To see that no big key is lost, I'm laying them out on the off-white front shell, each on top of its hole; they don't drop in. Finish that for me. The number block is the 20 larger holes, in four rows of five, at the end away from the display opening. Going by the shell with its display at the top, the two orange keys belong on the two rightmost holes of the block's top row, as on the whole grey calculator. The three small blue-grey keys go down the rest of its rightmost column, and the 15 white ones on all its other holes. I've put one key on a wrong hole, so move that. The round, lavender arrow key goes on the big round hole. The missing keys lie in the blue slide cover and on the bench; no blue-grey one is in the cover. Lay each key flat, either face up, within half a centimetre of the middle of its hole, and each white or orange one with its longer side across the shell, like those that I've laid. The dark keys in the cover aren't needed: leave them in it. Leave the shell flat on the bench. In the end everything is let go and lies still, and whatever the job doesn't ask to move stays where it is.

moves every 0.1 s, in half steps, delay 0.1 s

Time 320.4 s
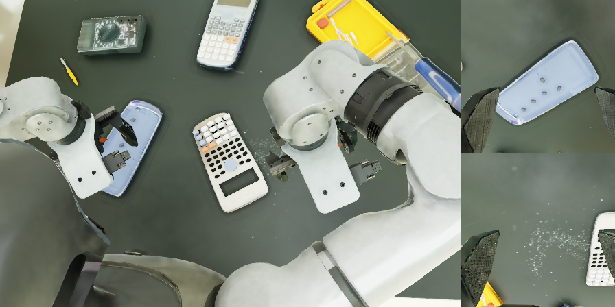C566 R487654301500600498407499464080e518597278 L413653308500600499409499459080e375594285

done
